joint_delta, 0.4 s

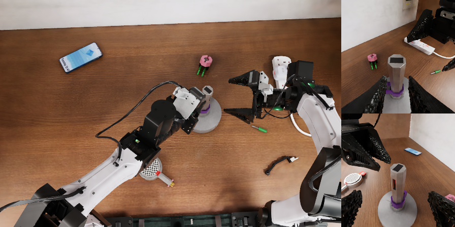R joints -11 97 65 -45 -75 -76, 345 -151 204, 25 93 -25, 97 -26 0, 88. L joints -41 86 45 20 6 2, 335 -58 203, 64 -69 -35, -73 -68 0, 33. Camera 33 24 906, 35 0 -94, -4 -100 -1

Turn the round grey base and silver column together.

R500500500500500500499 L502467501511504499501
